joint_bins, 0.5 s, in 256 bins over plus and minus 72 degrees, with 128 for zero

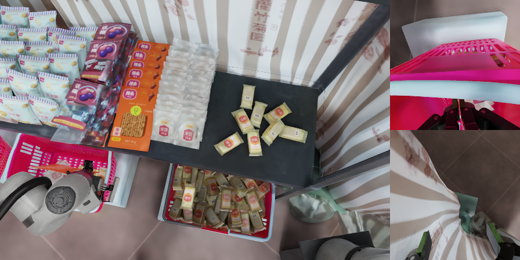R joints -8 -52 -25 -153 -8 128 -27, 346 -506 813, 46 1 -89, 4 -100 1, 87. L joints 103 81 -47 -139 145 134 51, 402 437 276, 37 9 -92, -89 33 -32, 5. Camera 154 87 1320, 33 -5 -94, -15 -99 0

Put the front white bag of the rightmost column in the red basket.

128 128 128 128 128 128 128 255 126 125 129 128 128 130 126 132
